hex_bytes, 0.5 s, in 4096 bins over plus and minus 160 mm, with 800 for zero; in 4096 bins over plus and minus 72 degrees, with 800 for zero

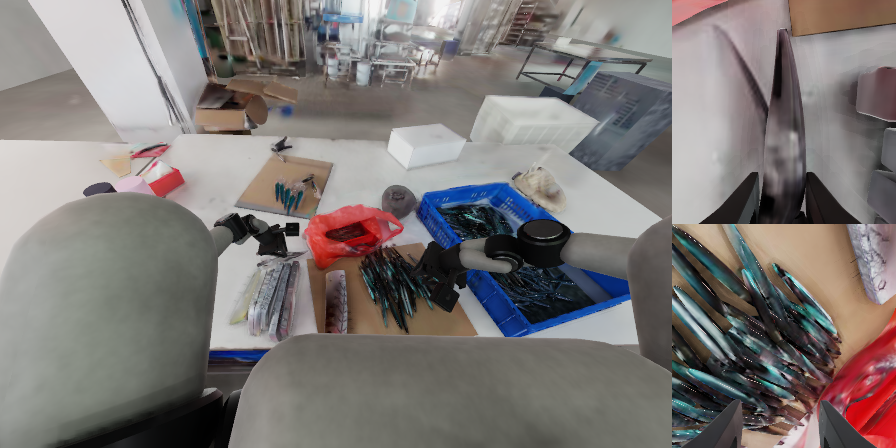R 227 487 292, -38 91 17, -82 -42 39, 33. L -155 634 462, 42 90 4, 8 1 -100, 20. Base. Camera 676, 3 72 69, 100 -4 0

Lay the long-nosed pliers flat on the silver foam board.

8008008008008008009F1B7C9994E978A7F091FE5F800800800
